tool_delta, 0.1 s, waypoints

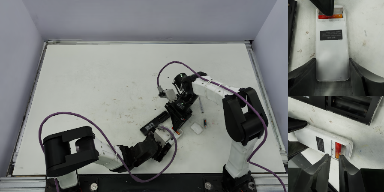R 137 907 393, -41 88 -26, 63 47 62, 13. L 76 928 323, 66 47 59, 66 0 -75, 54. Camera 947, 0 86 51, 100 0 0

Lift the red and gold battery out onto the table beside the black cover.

R500502500499500501499 L471494494501489505467
